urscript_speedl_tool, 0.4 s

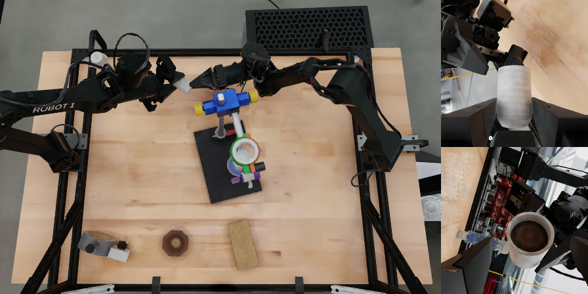R -84 824 364, -96 -2 -28, 11 -94 -32, 62. L -126 818 372, 69 59 42, -48 80 -35, 38. Camera 949, -1 98 21, 100 1 0

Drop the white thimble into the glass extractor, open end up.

speedl(in_tool([0.002, -0.001, 0.023, 0.00, 0.00, 0.00]), a=5) # right
rq_move(55) # right
speedl(in_tool([0.000, 0.000, 0.000, 0.00, 0.00, 0.00]), a=5) # left
rq_move(255) # left
